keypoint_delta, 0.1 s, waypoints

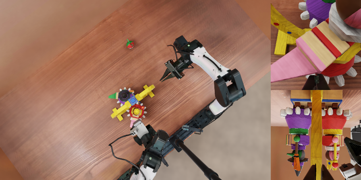R 134 1111 155, -69 47 -55, 62 -2 -78, 5. L 14 1146 -64, -39 66 65, 82 -8 57, 0. Camera 1273, 0 100 9, 100 0 0

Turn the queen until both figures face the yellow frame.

R499500500499500502504500495 L476502492507489514514501510
